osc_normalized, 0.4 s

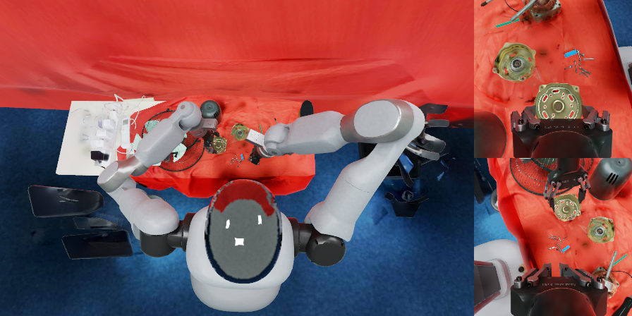R 326 -28 159, 9 27 -96, 94 -34 0, 15. L 420 118 36, -3 -34 -94, -100 8 0, 78. Camera -33 10 1287, 30 1 -95, 5 -100 0

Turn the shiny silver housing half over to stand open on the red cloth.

[0.000, 0.000, 0.000, 0.000, 0.000, 0.000, 0.72, 0.000, -0.003, -0.046, 0.001, 0.001, 0.000, 0.01]
